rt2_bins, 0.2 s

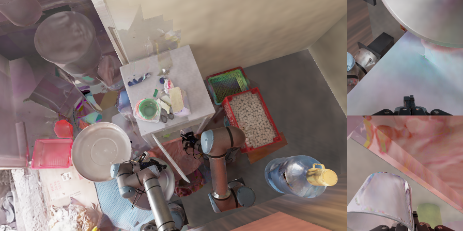R 498 -10 131, 64 43 -64, -64 75 -14, 9. L 312 182 387, -19 -84 -51, 84 13 -52, 1. Camera 266 142 1705, 25 -9 -96, -31 -95 0

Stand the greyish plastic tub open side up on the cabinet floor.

0 135 133 127 128 128 128 255 128 128 128 128 128 128 253
